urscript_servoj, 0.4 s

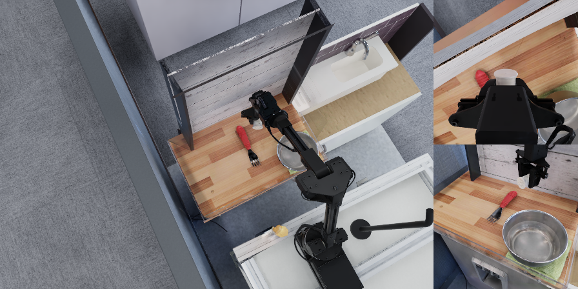R joints -1 23 3 -1 60 27, 374 -9 76, 1 -1 -100, -46 -89 1, 25. Camera 120 247 1066, 23 -11 -97, -44 -90 0
servoj([-0.0237, 0.4083, 0.0485, -0.0100, 1.0552, 0.4627])
rq_move(131)

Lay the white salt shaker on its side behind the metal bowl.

servoj([-0.1877, 0.4532, 0.0502, 0.0104, 1.0050, 0.3136])
rq_move(255)
